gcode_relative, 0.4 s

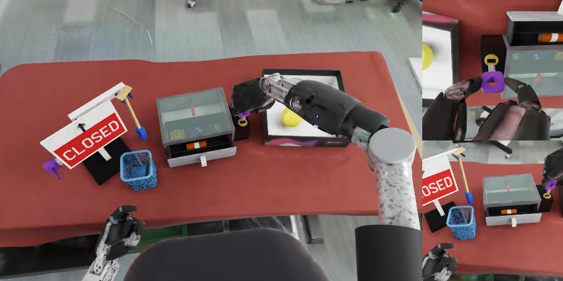R 501 -161 127, 34 8 -94, -6 100 7, 33, tips 19 11 142, 21 69 146, 4 36 88, -12 31 84, -31 31 83. L 258 142 137, 28 -71 65, 95 30 -9, 26, tips 14 19 140, 13 69 146, 15 37 84, 30 31 80, 47 27 75. Camera 98 -6 766, 46 -7 -89, -16 -99 -1

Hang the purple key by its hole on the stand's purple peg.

T1 G91 G1 X0.0 Y0.0 Z0.0 A0.0 B0.0 C0.0 S0.0
T2 G91 G1 X-0.8 Y1.2 Z-15.7 A16.6 B11.5 C-6.1 S32.0
